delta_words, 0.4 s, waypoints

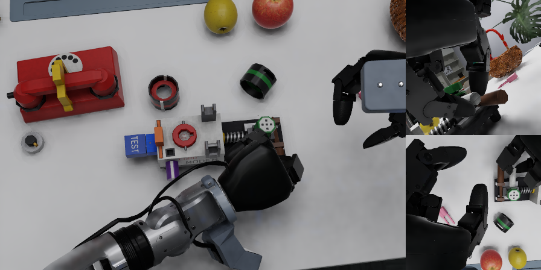R 194 594 221, -30 78 -55, -52 36 78, 38, tips 3 59 129, 2 106 124, -41 42 60. L 94 723 215, 14 76 63, -96 26 -10, 13, tips 7 -73 117, 3 -100 123, -40 -49 61. Camera 776, 0 94 34, 100 0 0

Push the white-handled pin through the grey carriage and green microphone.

R right 0 tipaway 0 open 6t500500500i500499500m500500500 L left 2 up 2 away 7 tipaway 0 close 4t500500500i500500500m500500500
